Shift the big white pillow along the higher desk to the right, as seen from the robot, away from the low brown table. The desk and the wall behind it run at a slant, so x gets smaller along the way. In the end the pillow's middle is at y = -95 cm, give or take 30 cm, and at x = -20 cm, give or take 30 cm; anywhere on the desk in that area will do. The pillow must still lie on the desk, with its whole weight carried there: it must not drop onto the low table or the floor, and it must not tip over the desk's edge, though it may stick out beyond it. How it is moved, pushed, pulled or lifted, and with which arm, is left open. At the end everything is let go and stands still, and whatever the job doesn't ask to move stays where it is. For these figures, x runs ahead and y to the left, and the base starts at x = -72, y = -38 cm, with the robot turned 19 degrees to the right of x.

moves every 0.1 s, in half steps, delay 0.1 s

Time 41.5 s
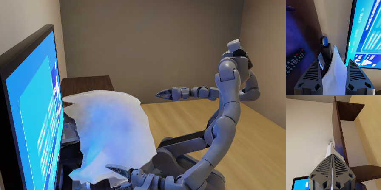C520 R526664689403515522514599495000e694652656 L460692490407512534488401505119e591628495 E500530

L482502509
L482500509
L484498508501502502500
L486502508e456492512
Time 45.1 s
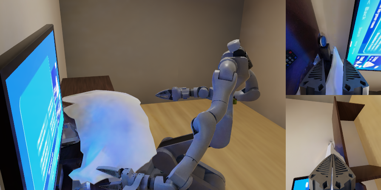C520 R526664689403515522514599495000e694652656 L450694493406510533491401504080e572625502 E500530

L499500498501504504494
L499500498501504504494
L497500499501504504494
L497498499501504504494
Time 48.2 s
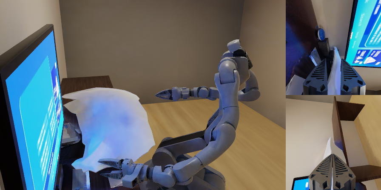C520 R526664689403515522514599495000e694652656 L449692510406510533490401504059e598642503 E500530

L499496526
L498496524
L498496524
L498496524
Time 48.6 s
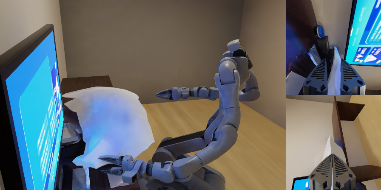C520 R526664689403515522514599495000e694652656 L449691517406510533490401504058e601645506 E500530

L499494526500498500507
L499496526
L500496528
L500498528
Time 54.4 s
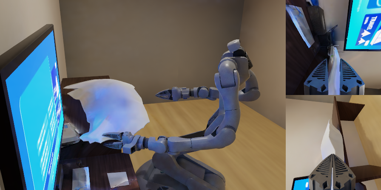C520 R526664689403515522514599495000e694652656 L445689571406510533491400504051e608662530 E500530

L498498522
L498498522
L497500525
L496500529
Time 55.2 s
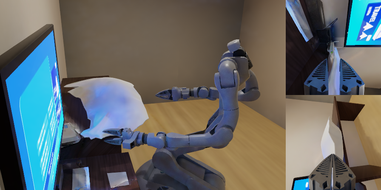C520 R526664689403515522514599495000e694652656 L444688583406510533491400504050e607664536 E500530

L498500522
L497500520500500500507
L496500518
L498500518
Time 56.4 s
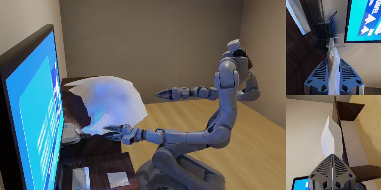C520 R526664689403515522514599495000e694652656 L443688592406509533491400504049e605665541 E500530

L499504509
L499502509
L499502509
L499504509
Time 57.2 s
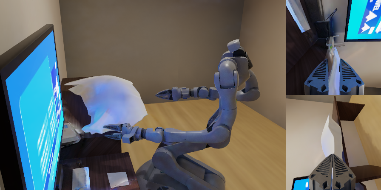C520 R526664689403515522514599495000e694652656 L442688596406509533491400504049e604666543 E500530

L500504504
hold
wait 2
L509502490500500500515
L516502481500500500515
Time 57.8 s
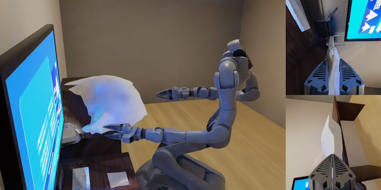C520 R526664689403515522514599495000e694652656 L443688596406510533491400504054e605666543 E500530

L521504475500500500509
L521504477
L516502485
L518500485502500499540
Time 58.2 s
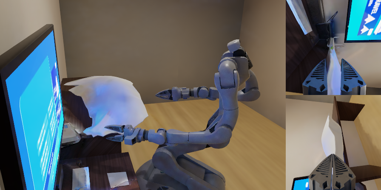C520 R526664689403515522514599495000e694652656 L446689592406509532492400504062e609665541 E500530

L521502481501500497540
L524506478499502498521
L526506479
L526506478
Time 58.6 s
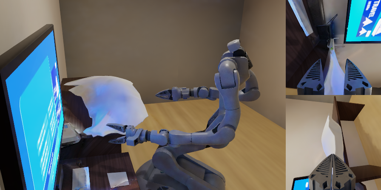C520 R526664689403515522514599495000e694652656 L450688588406509533491400504100e612664539 E500530

L526504478
L525504480
L518504487
L518498485500500500519
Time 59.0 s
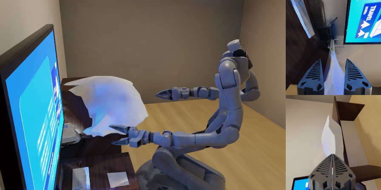C520 R526664689403515522514599495000e694652656 L453688585406510533491400504100e616664536 E500530

L519490482500500500519
L522488483499500498510
L522490483
L523490483
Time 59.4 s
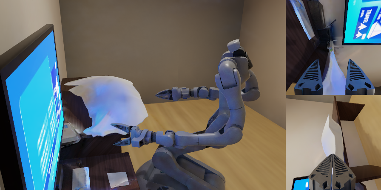C520 R526664689403515522514599495000e694652656 L457685581406509532491400504118e620662535 E500530

L523492483
L522492483
L520492484
L514498491
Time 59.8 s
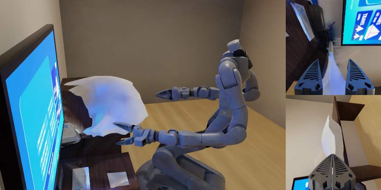C520 R526664689403515522514599495000e694652656 L460682578406509532491400504118e624661533 E500530

L507504497
L504504500
L503504501
hold
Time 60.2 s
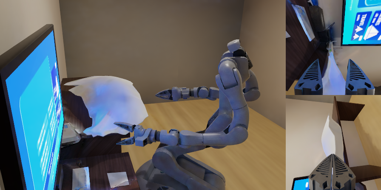C520 R526664689403515522514599495000e694652656 L461682578406510533491400504118e625661532 E500530

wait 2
R500500500500500500540
R500500500500500500540
R500500500500500500540
R500500500500500500540
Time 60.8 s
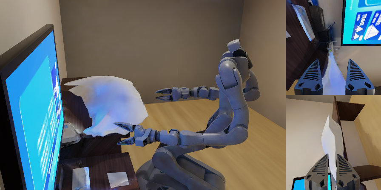C520 R526664689403515522514599495044e694652656 L461682578406510533491401504118e625661532 E500530

R500500500500500500540
R500500500500500500540
R500500500500500500540
R500500500500500500528
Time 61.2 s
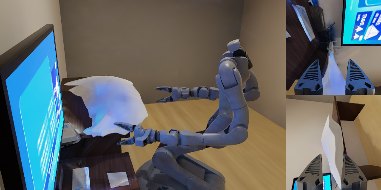C520 R526664689403515522514599495107e694652656 L461683578406510533491401504118e625661532 E500530

R500500500500500500512
hold
hold
hold
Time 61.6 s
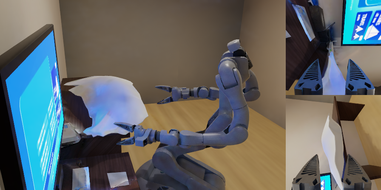C520 R526664689403515522514599495118e694652656 L461683578406510533491401504118e625661532 E500530

hold
hold
hold
hold
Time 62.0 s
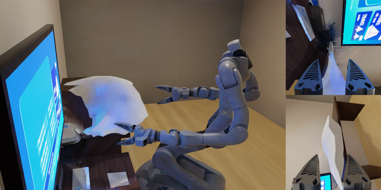C520 R526664689403515522514599495118e694652656 L461683578406510533491401504118e625661532 E500530

hold
hold
hold
hold
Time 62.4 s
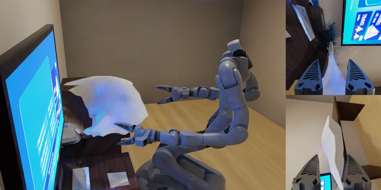C520 R526664689403515522514599495118e694652656 L461683578406510533491401504118e625661532 E500530

hold
hold
hold
hold
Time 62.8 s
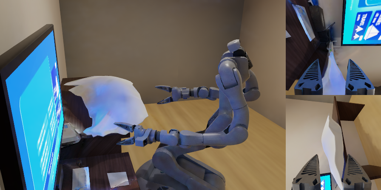C520 R526664689403515522514599495118e694652656 L461683578406510533491401504118e625661532 E500530

done
